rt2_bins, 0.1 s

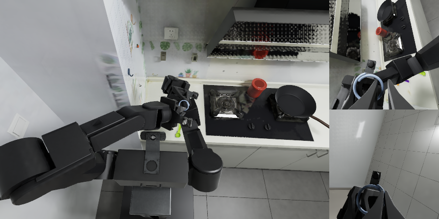R 210 -111 675, -79 -37 50, 60 -28 75, 1. L 173 -101 661, 49 -67 -56, -69 9 -72, 13. Camera -185 -45 1271, 51 1 -86, 5 -100 1

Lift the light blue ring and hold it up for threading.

0 128 128 128 129 129 129 255 128 128 128 128 128 128 220
